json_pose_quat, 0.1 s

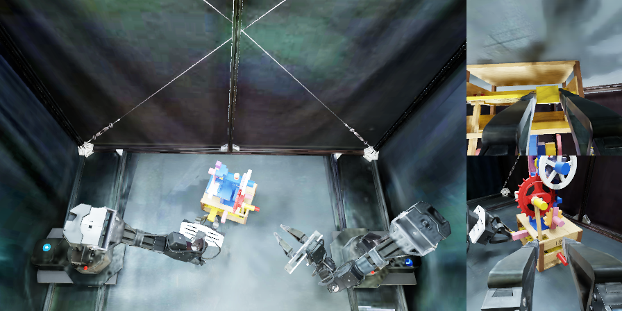R 48 -160 196, 70 72 -3, 72 -69 3, 25. L 126 66 59, 67 -21 -71, 31 95 0, 24. Camera -214 21 1231, 45 -3 -89, 0 -100 3
{"right": {"position": [0.048, -0.160, 0.196], "rotation": [0.263, -0.656, -0.289, -0.646], "gripper": 0.025}, "left": {"position": [0.126, 0.066, 0.059], "rotation": [0.373, 0.143, 0.915, -0.059], "gripper": 0.024}}

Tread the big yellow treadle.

{"right": {"position": [0.049, -0.160, 0.196], "gripper": 0.026}, "left": {"position": [0.130, 0.060, 0.075], "rotation": [0.376, 0.139, 0.913, -0.071], "gripper": 0.019}}
